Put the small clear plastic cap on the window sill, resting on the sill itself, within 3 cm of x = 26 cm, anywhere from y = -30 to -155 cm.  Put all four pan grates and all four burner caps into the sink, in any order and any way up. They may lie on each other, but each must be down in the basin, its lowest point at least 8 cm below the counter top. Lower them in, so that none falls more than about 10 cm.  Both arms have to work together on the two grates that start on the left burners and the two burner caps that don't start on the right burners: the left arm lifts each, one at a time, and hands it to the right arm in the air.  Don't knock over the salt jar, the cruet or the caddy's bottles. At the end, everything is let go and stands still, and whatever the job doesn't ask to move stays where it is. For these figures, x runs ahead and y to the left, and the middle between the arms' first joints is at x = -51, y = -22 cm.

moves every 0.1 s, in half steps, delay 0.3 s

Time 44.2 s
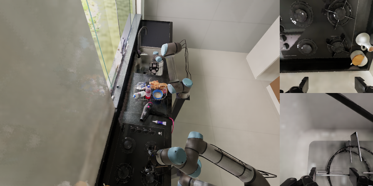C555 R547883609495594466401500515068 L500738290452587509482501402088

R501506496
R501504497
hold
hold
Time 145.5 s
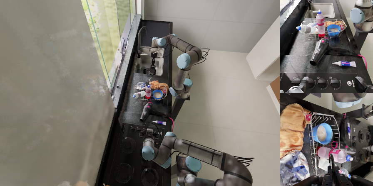C555 R530775527490573432489431428008 L514776350510571570599500486088

R528604747518500498493
R527608745520500497493
R527614743520500497493
R529616742522500496493
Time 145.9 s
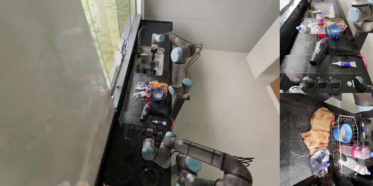C555 R533784557490577436489436424008 L514776350510571570599500486088

R528620740522500496493
R528620740522500496493
R529628736522500496493
R529632732520500497493
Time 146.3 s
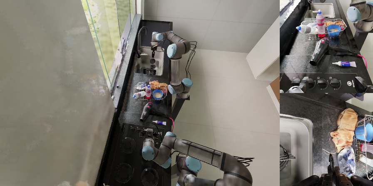C555 R536799590491582444488443419008 L514776350510571570599500486088

R530646723520500497493
R531658714518500496493
R532678697516500497493
R533692682514500497493
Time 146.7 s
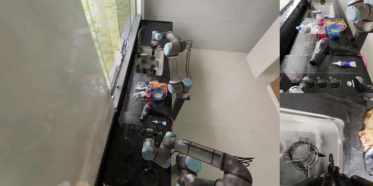C555 R539814618492587452487451414008 L514776350510571570599500486088

R532712656510500499493
R532726633506500500493
R533738611
R532746597
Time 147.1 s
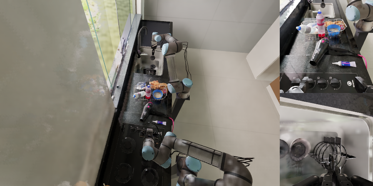C555 R542831640493590457487457411008 L514776350510571570599500486088

R530738578
R527728565
R520694544
R514662527
